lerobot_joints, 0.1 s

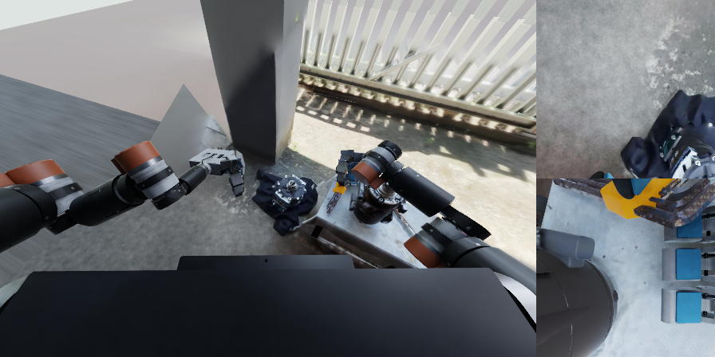R joints 150 -90 36 47 16 -68 -130, 601 -349 281, -72 17 -67, -43 64 63, 18, tips -100 -69 133, -92 -101 129, -65 -114 123, -39 -129 119. L joints -144 -84 -26 100 3 -78 118, 520 116 400, -32 -3 -95, 90 31 -31, 110, tips -103 46 145, -138 176 141, -109 192 140, -76 202 139. Torso joints 10. Base. Camera 129 -2 947, 61 -1 -79, -1 -100 0
{"right_j1.pos": 149.7, "right_j2.pos": -90.2, "right_j3.pos": 36.4, "right_j4.pos": 46.8, "right_j5.pos": 16.3, "right_j6.pos": -67.6, "right_j7.pos": -130.4, "right_grip.pos": 13, "right_thumb_x.pos": -100.2, "right_thumb_y.pos": -69.0, "right_thumb_z.pos": 133.4, "right_index_x.pos": -92.4, "right_index_y.pos": -101.0, "right_index_z.pos": 129.2, "right_middle_x.pos": -65.1, "right_middle_y.pos": -114.1, "right_middle_z.pos": 123.4, "right_ring_x.pos": -39.1, "right_ring_y.pos": -128.8, "right_ring_z.pos": 118.9, "left_j1.pos": -143.9, "left_j2.pos": -84.3, "left_j3.pos": -25.8, "left_j4.pos": 99.8, "left_j5.pos": 2.6, "left_j6.pos": -78.3, "left_j7.pos": 117.8, "left_grip.pos": 76, "left_thumb_x.pos": -102.7, "left_thumb_y.pos": 45.8, "left_thumb_z.pos": 144.6, "left_index_x.pos": -138.1, "left_index_y.pos": 176.3, "left_index_z.pos": 140.7, "left_middle_x.pos": -108.9, "left_middle_y.pos": 192.4, "left_middle_z.pos": 139.6, "left_ring_x.pos": -76.1, "left_ring_y.pos": 201.9, "left_ring_z.pos": 138.6, "t1.pos": 10.2, "forward.pos": 0.0, "left.pos": 0.0, "turn_left.pos": 0.0}

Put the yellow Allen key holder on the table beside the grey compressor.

{"right_j1.pos": 149.3, "right_j2.pos": -89.7, "right_j3.pos": 36.5, "right_j4.pos": 47.2, "right_j5.pos": 16.3, "right_j6.pos": -67.3, "right_j7.pos": -130.6, "right_grip.pos": 14, "right_thumb_x.pos": -100.1, "right_thumb_y.pos": -69.2, "right_thumb_z.pos": 133.2, "right_index_x.pos": -92.4, "right_index_y.pos": -101.0, "right_index_z.pos": 129.2, "right_middle_x.pos": -65.0, "right_middle_y.pos": -113.9, "right_middle_z.pos": 123.3, "right_ring_x.pos": -38.6, "right_ring_y.pos": -128.0, "right_ring_z.pos": 118.2, "left_j1.pos": -143.9, "left_j2.pos": -84.3, "left_j3.pos": -25.8, "left_j4.pos": 99.8, "left_j5.pos": 2.6, "left_j6.pos": -78.3, "left_j7.pos": 117.8, "left_grip.pos": 78, "left_thumb_x.pos": -102.4, "left_thumb_y.pos": 46.4, "left_thumb_z.pos": 144.3, "left_index_x.pos": -138.1, "left_index_y.pos": 176.2, "left_index_z.pos": 140.7, "left_middle_x.pos": -108.6, "left_middle_y.pos": 191.8, "left_middle_z.pos": 139.7, "left_ring_x.pos": -76.1, "left_ring_y.pos": 201.9, "left_ring_z.pos": 138.6, "t1.pos": 10.2, "forward.pos": 0.0, "left.pos": 0.0, "turn_left.pos": 0.0}
